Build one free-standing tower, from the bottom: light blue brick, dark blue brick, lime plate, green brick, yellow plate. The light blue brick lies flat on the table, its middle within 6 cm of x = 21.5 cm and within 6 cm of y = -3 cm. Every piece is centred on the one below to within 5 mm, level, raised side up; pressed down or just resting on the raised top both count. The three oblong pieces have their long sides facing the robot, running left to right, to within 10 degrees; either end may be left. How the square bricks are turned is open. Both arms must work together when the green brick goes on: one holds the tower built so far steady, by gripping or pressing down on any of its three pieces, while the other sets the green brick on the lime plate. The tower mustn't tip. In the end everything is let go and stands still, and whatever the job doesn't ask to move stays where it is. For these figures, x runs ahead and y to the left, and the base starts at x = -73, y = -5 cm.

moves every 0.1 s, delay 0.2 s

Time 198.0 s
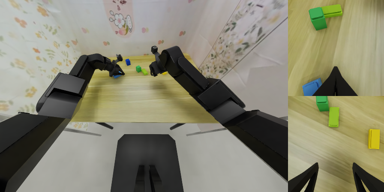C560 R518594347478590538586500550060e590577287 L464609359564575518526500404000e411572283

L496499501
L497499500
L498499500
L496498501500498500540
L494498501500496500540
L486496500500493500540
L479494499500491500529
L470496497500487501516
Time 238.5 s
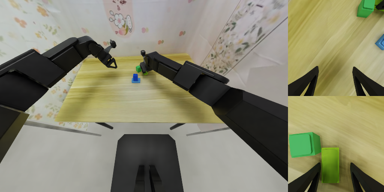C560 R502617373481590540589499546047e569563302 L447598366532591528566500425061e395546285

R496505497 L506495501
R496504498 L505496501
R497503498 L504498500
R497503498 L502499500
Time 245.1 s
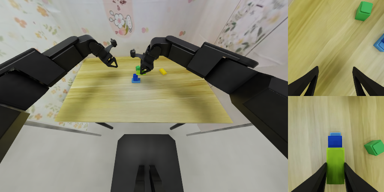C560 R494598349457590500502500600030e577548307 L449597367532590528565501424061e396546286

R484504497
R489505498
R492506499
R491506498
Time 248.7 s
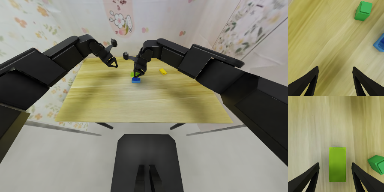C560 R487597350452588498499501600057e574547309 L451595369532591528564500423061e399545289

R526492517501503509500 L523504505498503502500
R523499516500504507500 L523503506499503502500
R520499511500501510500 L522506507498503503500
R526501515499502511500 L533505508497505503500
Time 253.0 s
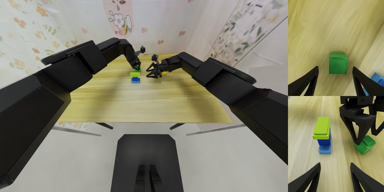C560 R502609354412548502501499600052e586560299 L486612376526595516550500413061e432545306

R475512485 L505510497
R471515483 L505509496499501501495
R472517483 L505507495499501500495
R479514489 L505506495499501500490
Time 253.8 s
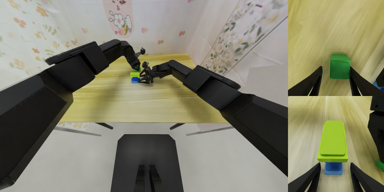C560 R489614349411546500500499600052e579566298 L486614376526596515550500413044e434546307

R498509496 L502501499500501500490
R498508495 L501495501500500500490
R499507495 L501490502500500500490
R499507495 L498476504500501500490
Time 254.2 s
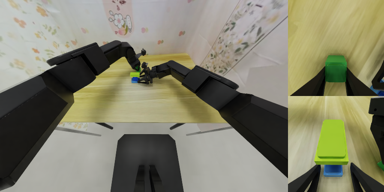C560 R488615349411546501500499600052e578567298 L487615375526596514549500413030e434546307

R498507495 L496463505501502499495
R498506495 L496466508503502499495
R499504497499500499495 L487466501503505499495
R500502499500500500495 L475470490501507500505
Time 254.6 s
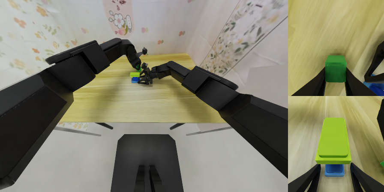C560 R488616348411546500500500600052e578567298 L489608374526596512545499411030e432544307

R500499500500500500490 L470468488502508499500
R500501500500500499490 L472469485503510499500
R500499500500500501490 L476471481503512499500
R500499500500500501490 L477475480502511499500
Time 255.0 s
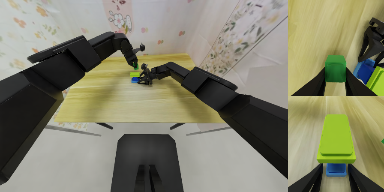C560 R488617348412547500500500600038e578567298 L482600367527596507533498406030e423542304

R500500500500500500490 L475477480502510499500
R500500500500500500490 L476479481502510499500
R500500500500500500495 L478481485503508500500
R500500500500500500495 L482483489503507500500
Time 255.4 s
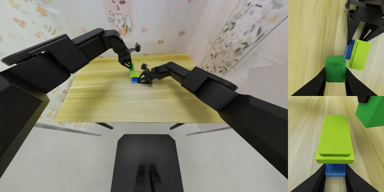C560 R488617348412547500500500600030e578567298 L475595357529596502516498401030e413540300

R500500500500500500495 L485484490502506500500e484480494
R500500500500500500505 L486486492502504500500e486479495
L484488494502504502500
L488492494501503500500
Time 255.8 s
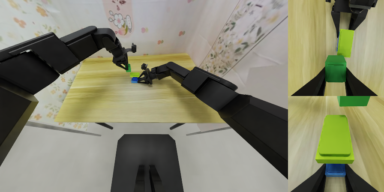C560 R488617348412547500500500600030e578567298 L472591352530596501506499400030e408537297

L491494494501502500500
L492493495501502500500
L492493496e493488497
L494495499e495488499
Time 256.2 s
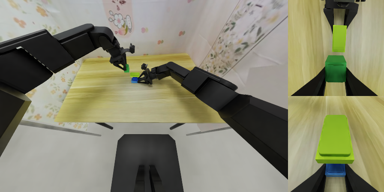C560 R488617348412547500500500600030e578567298 L471590349530596500500500400030e406534297

L494495502
L495494503
L495495502
L494495502
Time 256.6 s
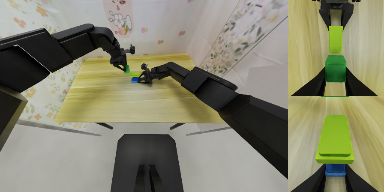C560 R488617348412547500500500600030e578567298 L471591348530595499500499400030e405533297

L494494502
L494494502
L494495502
L494495503
L495497502
L498498501
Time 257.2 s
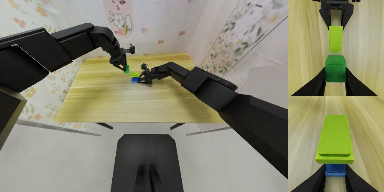C560 R488617348412547500500500600030e578567298 L471590348530596500500500400030e405532296

hold
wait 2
L506502499
L513503499500501500500
L522506497
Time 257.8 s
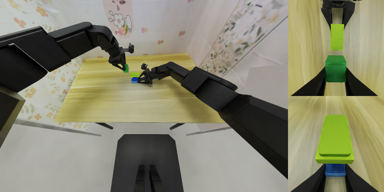C560 R488617348412547500500500600030e578567298 L470589348529596501501500400030e405532296

L526508497
L529509495499503500500
L525510494499503500500
L520511494
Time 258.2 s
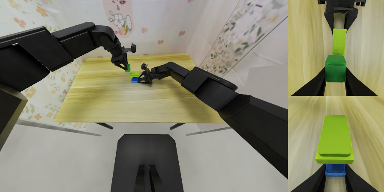C560 R488617348412547500500500600030e578567298 L475590349530595502502501400030e406532297

L518513494
L518512493
L516513494
L513513494
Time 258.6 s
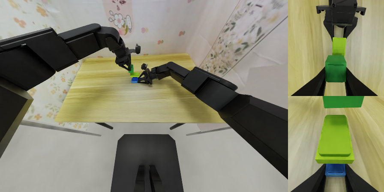C560 R488617348412547500500500600030e578567298 L479591349529596502502501400030e409533299

L513514494
L511513495
L510512495
L509510496
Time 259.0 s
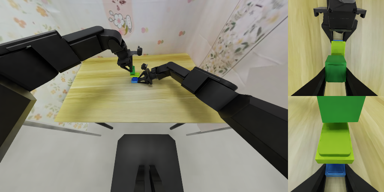C560 R488617348412547500500500600030e578567298 L480593348529596502501501400030e410534299

L509509496
L509508496
L508508496
L508508496
L508508496
L507506497
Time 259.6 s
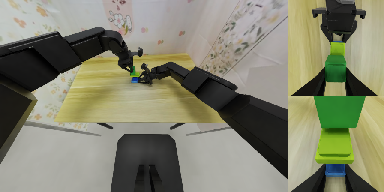C560 R488617348412547500500500600030e578567298 L481594348529596501501501400030e411535300

L503503499
L500502500
L500502500
L500502499
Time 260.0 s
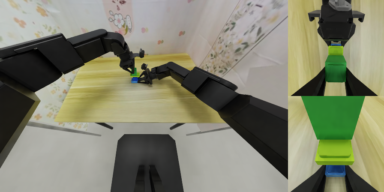C560 R488617348412547500500500600030e578567298 L483596348529596500500500400030e412536300

L500502499
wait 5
L501500500500500500530
L500500500500500500530
L501498500500500500520
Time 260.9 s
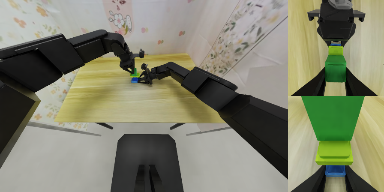C560 R488617348412547500500500600030e578567298 L482596347529596500500500400040e412536300

L500496502
L501496502
L501496502
L501497501
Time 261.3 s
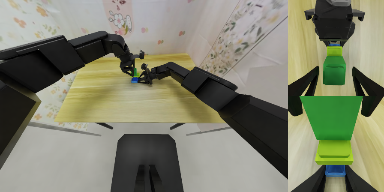C560 R488617348412547500500500600030e578567298 L483597347529596499500499400059e412537300

L500498501
L500498501
R500500500500500500530 L498493502
R500500500500500500530 L497489501
R500500500500500500520 L489483502501500495500
L480482501501500491500
R505498500 L468487502500498487500
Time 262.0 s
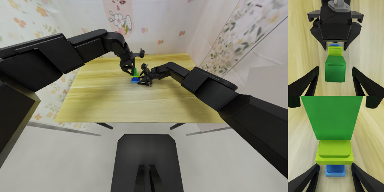C560 R488617348412547500500500600058e578567298 L483594347531595499498499400059e410536299

R510496500 L461493505500496483500
R521491503500504499500 L460501505499496482500
R534489507500508498500 L459511502497496483500
R540488512501514497500 L462511504498495485500
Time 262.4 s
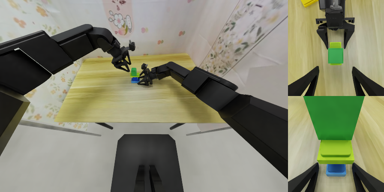C560 R490616347412548500501501600059e581568296 L475588347553585499495502400059e403537294

R536488514500517496500 L465508505499495485500
R527487510500516496500 L471506503498496487500
R523487511500516496500 L474508503498495490500
R521486511500516497500 L480509503499496495500
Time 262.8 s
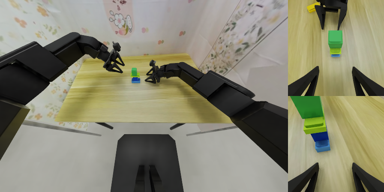C560 R506613356420556521526501597059e594569292 L467589350571571498496501400059e399542291

R523488512500517497500 L488509500498496496500
R522489511499517497500 L493507499
R522489511498517496500 L495505498e496494498
R521489512498517497500e504509489 L494503499e495491499
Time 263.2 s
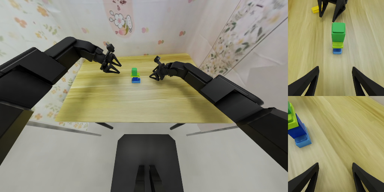C560 R516610363432562540551500586059e599571286 L463591351574567500499500400059e398545289

R521488513498517497500e501509491 L490505497500500504500
R522491513497518497500 L489498501
R520490513498517497500 L490497501
R510491508500509499500 L494499500
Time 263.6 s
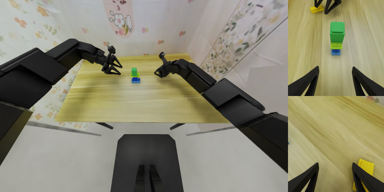C560 R527609368450569552573501569059e601574283 L463592350575566499500499400059e398544289

R506492506499507500500 L497499500e497490501
R509495507498509499500 Le498489502
R509493508499509499500 L497501499
R507493506499507500500 L500502499
